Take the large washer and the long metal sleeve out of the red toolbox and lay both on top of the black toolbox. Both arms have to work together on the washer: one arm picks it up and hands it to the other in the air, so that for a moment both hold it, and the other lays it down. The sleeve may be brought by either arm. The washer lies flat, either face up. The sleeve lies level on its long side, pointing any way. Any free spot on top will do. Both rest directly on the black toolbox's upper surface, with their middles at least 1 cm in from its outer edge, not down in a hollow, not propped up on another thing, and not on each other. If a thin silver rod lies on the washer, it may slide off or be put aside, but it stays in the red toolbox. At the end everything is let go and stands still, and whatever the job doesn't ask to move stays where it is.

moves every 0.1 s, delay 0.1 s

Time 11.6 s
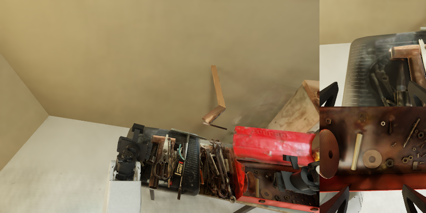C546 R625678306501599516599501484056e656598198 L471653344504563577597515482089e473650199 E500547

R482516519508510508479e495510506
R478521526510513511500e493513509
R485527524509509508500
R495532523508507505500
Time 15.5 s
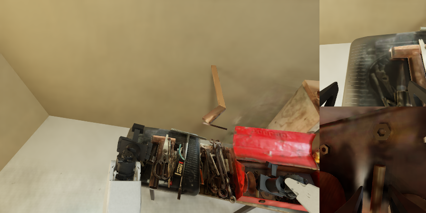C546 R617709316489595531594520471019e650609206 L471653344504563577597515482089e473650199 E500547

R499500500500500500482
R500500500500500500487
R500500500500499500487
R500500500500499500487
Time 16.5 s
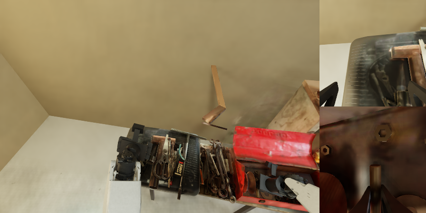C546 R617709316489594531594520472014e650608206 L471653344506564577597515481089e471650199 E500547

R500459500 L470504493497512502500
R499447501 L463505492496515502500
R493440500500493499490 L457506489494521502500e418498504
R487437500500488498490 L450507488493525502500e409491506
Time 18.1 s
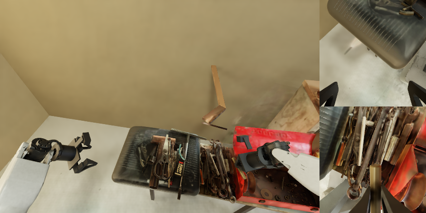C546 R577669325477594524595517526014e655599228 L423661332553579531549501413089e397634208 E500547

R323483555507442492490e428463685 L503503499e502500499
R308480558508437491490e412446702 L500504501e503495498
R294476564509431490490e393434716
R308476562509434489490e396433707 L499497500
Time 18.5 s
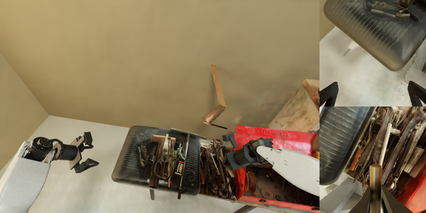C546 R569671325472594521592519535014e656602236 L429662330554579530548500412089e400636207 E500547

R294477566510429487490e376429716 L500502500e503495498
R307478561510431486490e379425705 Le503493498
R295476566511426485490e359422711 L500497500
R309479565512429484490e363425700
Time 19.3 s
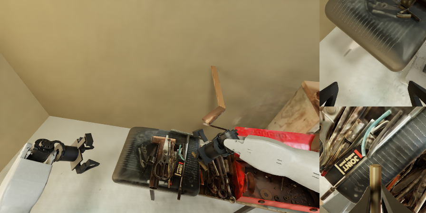C546 R533668333462591514578524557014e640597265 L425663332554579530549500413089e398634208 E500547

R312492572517424479490e317434669 Le497508500
R309505571517420478490e299435659 L500506500
R305515573518417478490e282440646 L499504500
R315527573519419478490e281453627 Le497504500
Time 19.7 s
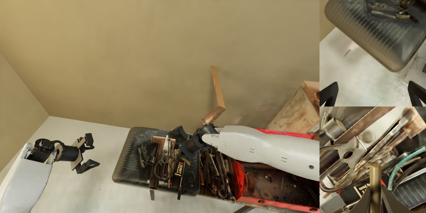C546 R514670338459591508565523573014e627593282 L424663332553579531549501413089e398634208 E500547

R326543572520421478490e281472607 L501494500e495509501
R347556563518428478490e297491586 Le495512501
R367562552516434478490e313503567 L499506500e496511500
R384554543514441479490e332502554 L499505500
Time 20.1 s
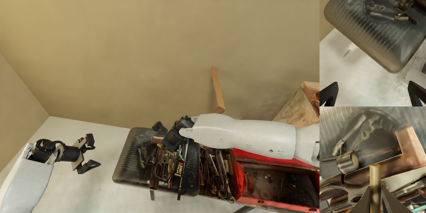C547 R503676346459591507549516586014e617593295 L432666330554579530548501412089e405637206 E500547

R400542536513449480490e352499544
R415532530511456482490e372497535
R429525525510463484490e392496528
R445520517507471486490e413497520
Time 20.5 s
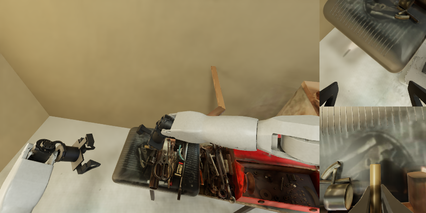C546 R482681353464593502527508596014e591591304 L426663332554579530548501412089e398635208 E500547

R459512512505478489490e434498514
R470505509504486493490e455498510
R480500504503494497490e477499506
R490498501
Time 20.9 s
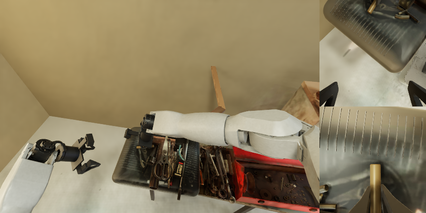C546 R469686357474597501505501600014e572590308 L425663332554579530548501412089e398635208 E500547

hold
hold
hold
hold
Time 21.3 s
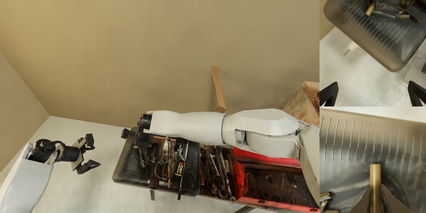C546 R469685356474597501505501600014e571590308 L425663332554579530548501412089e398635208 E500547

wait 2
R499505500
R500508500
R499508499
R500507499e501521490
R499505499e501525488
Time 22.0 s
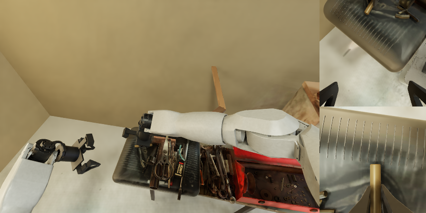C546 R470685359475597503504498600014e571591307 L425663332554579530548501412089e398635208 E500547

R499510493
R504515491
R503509498
R501506500e499515492
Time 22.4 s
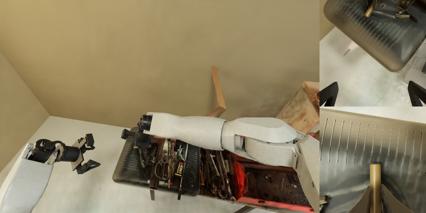C546 R469687357473596501504500600014e571597304 L425663332554579530548501412089e398635208 E500547

R501506500e499518491
R500510495
R502512493
R501509497
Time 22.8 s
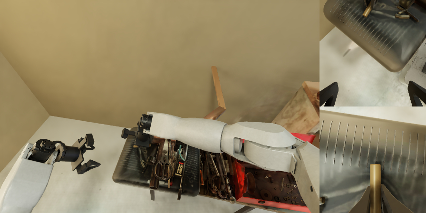C546 R468687358473596502505499600014e571600303 L425663332554579530548501412089e398635208 E500547

R501507498
R501508498e498513493
R502510498e498515492
R502513495
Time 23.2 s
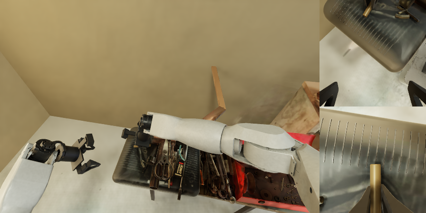C546 R469687359473596503505499600014e570601302 L425663332554579530548501412089e398635208 E500547

R500500500500500500490
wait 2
R500503499
R501503499500500500521
R500503499500500500521
R501503499500500500518
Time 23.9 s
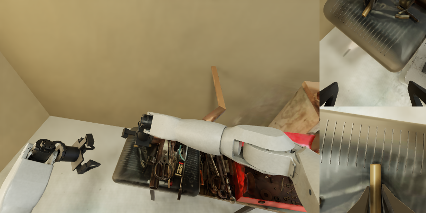C546 R469688359473596503505499600030e570602301 L425663332554579530548501412089e398635208 E500547

R500502500
hold
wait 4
R500491500
R500480499
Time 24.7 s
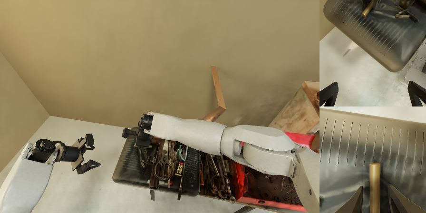C546 R469687359473596503505499600033e572601302 L425663332554579530548501412089e398635208 E500547

R505465498499502500500
R509451501500504500500
R527450498500510499500
R544458491498515498500
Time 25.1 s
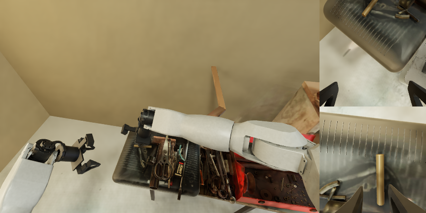C546 R471672357472596503511500599033e579595304 L425663332554579530548501412089e398635208 E500547

R566475483497518496500e562430517
R581479481497521496500e572439505
R593487475496523496500e580452493
R600492474496524495500e584465481
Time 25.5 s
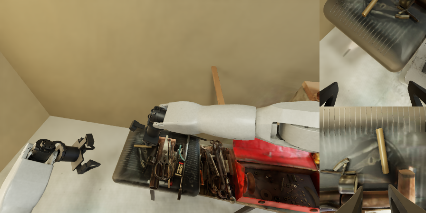C546 R488667351476597505527502596033e595580306 L425663332554579530548501412089e398635208 E500547

R601496472496525496500e584477471
R599499468496524496500e583487462
R598500466495524496500e582494454
R600502463495525496500e581499447
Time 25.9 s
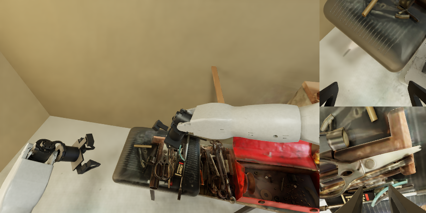C546 R513665345480598508548503588033e616574299 L425663332554579530548501412089e398635208 E500547

R602503462495525496500e581502438
R605504461495526497500e580505430
R606505458494527497500e578506423
R610504457494528497500e576506415
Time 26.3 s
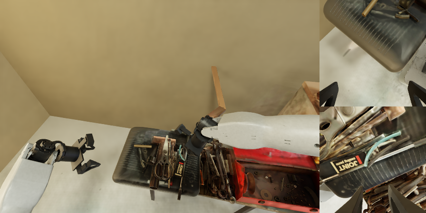C546 R536666337484598508565504576033e634574286 L426663332554579530548501412089e398635208 E500547

R614505456494529496500e573503409
R618505454494529496500e570499405
R621505452494530496500e566494401
R624505451494531496500e562489398
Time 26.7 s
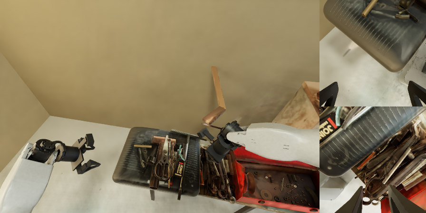C546 R558666330488599507579505562033e649574269 L426663332554579530548501412089e398635208 E500547

R627504450494532495500e556483397
R629504449494532495500e551478397
R631504449494533495500e545472399
R631504448494533495500e539468402
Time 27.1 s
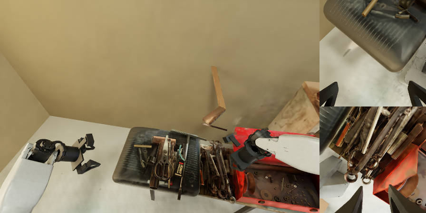C546 R583667321491599506590506543033e660572249 L426663332554579530548501412089e398635208 E500547

R626516450494534495500e531471414
R621528452494535494500e523475427
R598543459494531494500e514488450
R573554469495526495500e505502475
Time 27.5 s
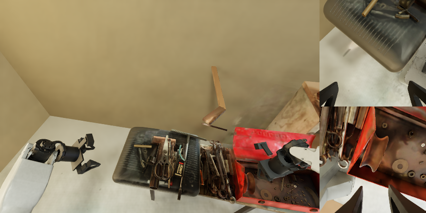C546 R613672311496600504599503513033e667567232 L426663332554579530548501412089e398635208 E500547

R542549478496517497500e500510492
R512537486497509499500
R496518495498503501500
R494505504
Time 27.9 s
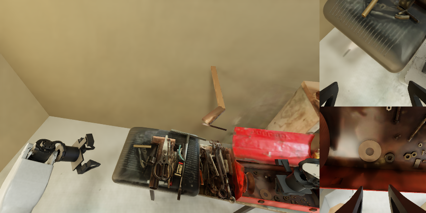C546 R625688302501600499600499496033e667568227 L426663332554579530548501412089e398635208 E500547

R497500504
R498501502
R498501502
R498501501
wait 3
R500511503499497500533
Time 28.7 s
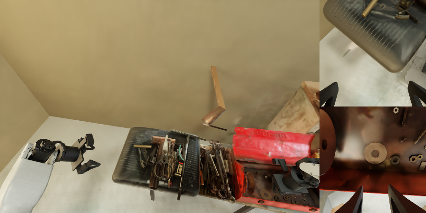C546 R624687304500600499600500496033e667570229 L426663332554579530548501412089e398635208 E500547

R501521505498494500533
R501533507497493500519
R498541504495493501500
R499540501497495500500
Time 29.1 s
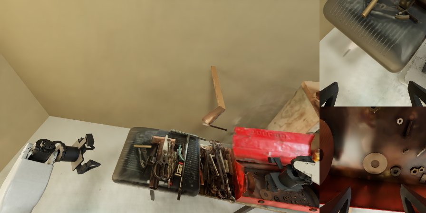C546 R625696308498600497600502504065e665574233 L426663332554579530548501412089e398635208 E500547

R498536498
R498526496
R498518497
R500513498
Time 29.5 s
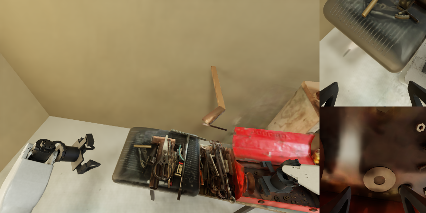C546 R623706308498600495600502506065e662580238 L426663332554579530548501412089e398635208 E500547

R502512499
R501509497e498509498
R499506497e498508497
R500506494
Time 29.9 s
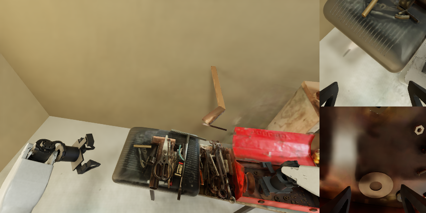C546 R625708309499600496600502505065e661581238 L426663332554579530548501412089e398635208 E500547

R500506493
R500504497
R500503498
R500503498
R500503498
R499503499
R500503499
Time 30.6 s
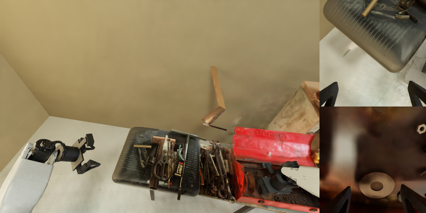C546 R624708308499600496600502506065e661582238 L426663332554579530548501412089e398635208 E500547

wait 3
R502503498
R503504495
R503505495
R502505496
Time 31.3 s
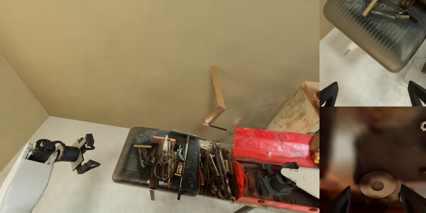C546 R624710306499600495600502506065e661582237 L426663332554579530548501412089e398635208 E500547

R501505499
R502504501
R502504501
R501504501
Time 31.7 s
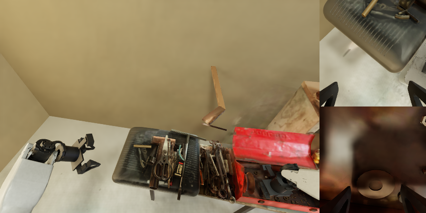C546 R625710306499600495600501506065e661583237 L426663332554579530548501412089e398635208 E500547

R499504501
R499505500
R499505500
R500505500
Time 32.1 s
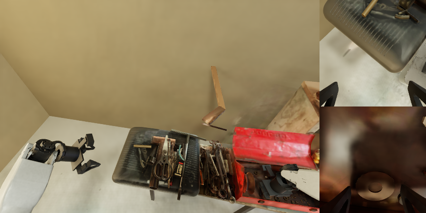C546 R625712306499600495600501506065e661583237 L426663332554579530548501412089e398635208 E500547

R500504501
R499504502
R499504501
R499505501
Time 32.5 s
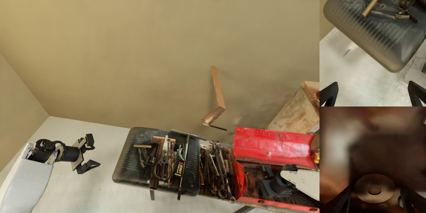C546 R625712306499600495600501506065e661584238 L426663332554579530548501412089e398635208 E500547

R500500500
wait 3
R501502501
R500503501
R500503501
R500502501
R500502500
R500502500
R500502500
R500502500
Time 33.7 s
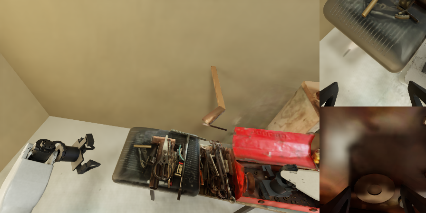C546 R625712306499600495600502506065e661584238 L426663332554579530548501412089e398635208 E500547

R501502500
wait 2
R499502500500500500476
R500502500500500500475
R500502499499500500487
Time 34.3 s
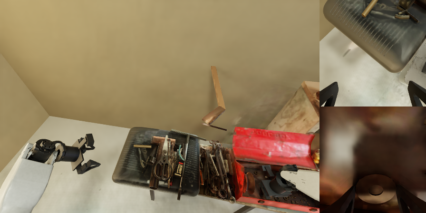C546 R625712306498600496600502506051e661584238 L426663332554579530548501412089e398635208 E500547

R500502499499500500490
R500502500499500500490
R500502500499500500490
hold
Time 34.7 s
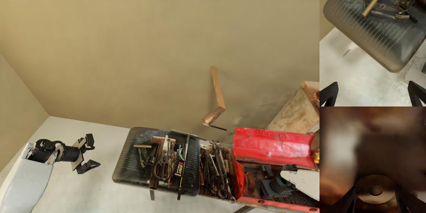C546 R625712306498600495600502506051e661584238 L426663332554579530548501412089e398635208 E500547

hold
hold
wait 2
R500492500 L504500500501499498481
R500484500 L509499501502497496481
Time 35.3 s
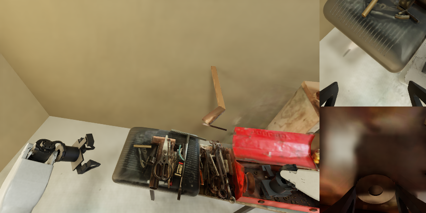C546 R625712306499600495600501506051e661583237 L426663332554579530548500412079e399635208 E500547

R502474501 L514498501502496494491
R501467501 L521499500502496492500
R500454506506496502490 L526499501503495490500
R496446508510492504490 L528498502504494489500
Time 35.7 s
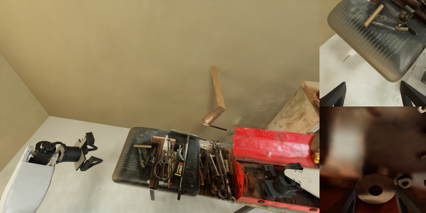C546 R624701304498600495600502509051e664577233 L432661333559572537554498416069e406639206 E500547

R494447505514488506490 L531496501504493487500
R494451506516485507490 L533495501504492486500
R492454504517484508490 L535495502504492486500
R491456505517485508490 L536496502504492486500
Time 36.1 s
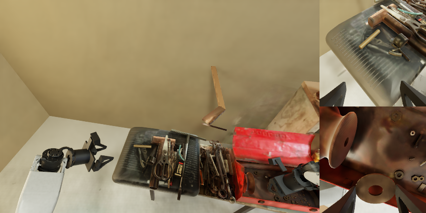C546 R620682306486598515595508531051e669564222 L444658334567557547562493422069e421645202 E500547

R486461506517485508490 L535495502505492486500
R481464508518484508490 L534494502505492485500
R472471509517484508490 L534494502504492485500
R467475510517484508490 L535494502504492486500
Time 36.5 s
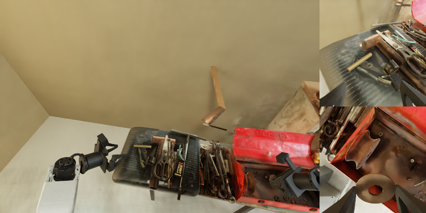C546 R613668309471589534584508553051e670557214 L457655335571541558568484428069e439650198 E500547

R461480512517483508490 L538493501503494485500e543505490
R458484511517483509490 L539493499502496484500e539503491
R457486512517484509490 L540494498500499484500
R455486511516483509490 L538493498498501484500
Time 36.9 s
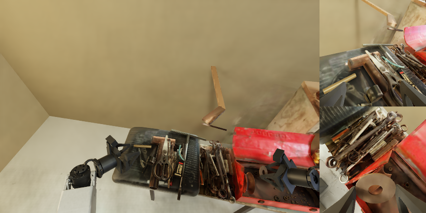C546 R598660316451574546568499573051e670557215 L472651335574523563567472431069e454651196 E500547

R454487510516482508490 L536493498496504485500e512502502
R455487511517483508490 L533494497495507486500e500502504
R455487510516483509490 L529498496494509488500
R456488510516483509490 L524497498494508489500
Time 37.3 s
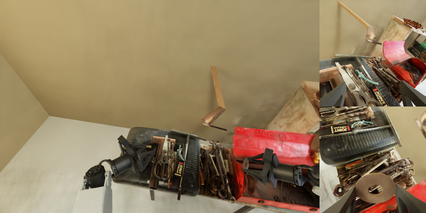C546 R578653320431555547548486587051e669563221 L487648333583511554553454429069e460651196 E500547

R457488511516483508490 L528494498495508488500
R456487511516483508490 L531493497495509488500e497503508
R455486512517483509490e489532522 L533494497494509487500e494503508
R455485513517483509490e486535523 L528496497494509489500
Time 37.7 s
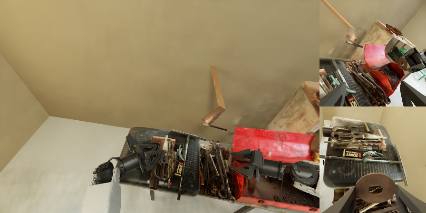C546 R562648324416538539529470591051e666572230 L501644330591498542532440427069e461651200 E500547

R452487511519481510490e483537526 L523497499495508490500
R450494505516481509490 L527495498495508489500
R452492505515482509490 L528494498495508489500e497502509
R456486511516484509490 L527494497496507489500e493503508
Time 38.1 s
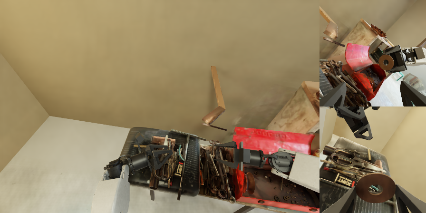C546 R545644327404518523511450586051e659584240 L510641329593485533514430430069e461652203 E500547

R462487513515486507490 L517499498497506494500
R466486512513488507490 L509502501497504495500
R474488509510490505490e481522517 L510500501497503495500
R480492507508493504490e484520512 L509499501498502496500e490502505
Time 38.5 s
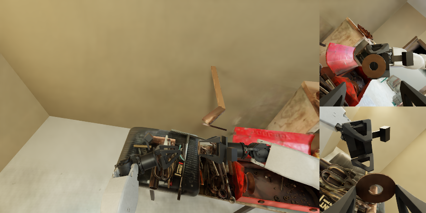C546 R532639331401508507500436577051e652592250 L515641329594480527504426432069e460652205 E500547

R489495504504497503490 L507499500e487502503
R496505497 L502503500
R500504497 L494504503
L498503502
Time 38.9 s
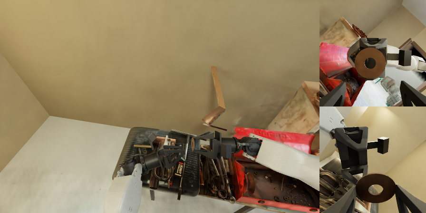C546 R528638331400504504500433574051e649596252 L518640328594476525500426433069e458652206 E500547

L500502501
R502499502 L501502501
R501500501
hold
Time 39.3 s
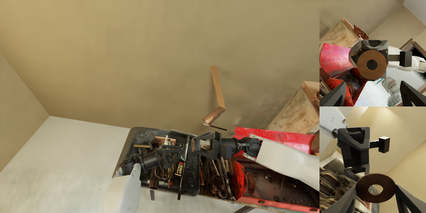C546 R528637332400504504500433574051e649596252 L518640328594477526500426433069e458652206 E500547

hold
hold
hold
hold
L500502500
L500502500
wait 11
L509499504
L517497507
L515496505e496502508
L514494504e492502508
